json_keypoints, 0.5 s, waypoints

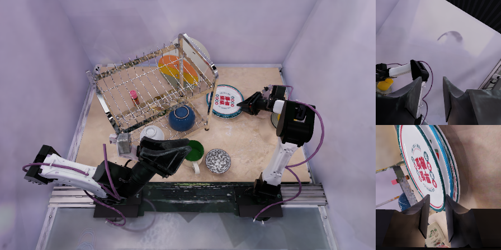R 453 -278 48, 56 62 -55, -30 -47 -83, 24. L 48 17 460, 53 -64 56, -80 -15 58, 35. Camera -172 8 955, 49 0 -87, 0 -100 0
{"right": {"points": [385.7, -351.6, 113.7, 459.9, -267.3, 66.1, 446.9, -287.7, 29.7]}, "left": {"points": [-14.8, 94.1, 392.9, 26.2, 12.8, 475.8, 70.6, 21.3, 443.7]}}

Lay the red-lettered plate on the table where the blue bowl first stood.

{"right": {"points": [392.4, -340.4, 105.1, 465.3, -254.2, 58.8, 452.6, -275.0, 21.5]}, "left": {"points": [-14.8, 94.1, 392.8, 26.2, 12.8, 475.7, 70.7, 21.3, 443.5]}}
